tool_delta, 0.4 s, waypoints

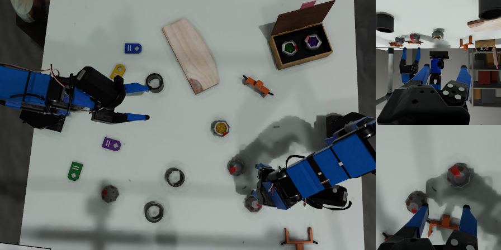R 150 668 -16, -11 99 -7, 17 9 98, 47. L -87 599 132, 89 44 -13, 13 1 99, 49. Camera 722, 0 99 16, 100 0 0

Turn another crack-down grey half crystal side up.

R489495496502501493501 L500500500500500500501
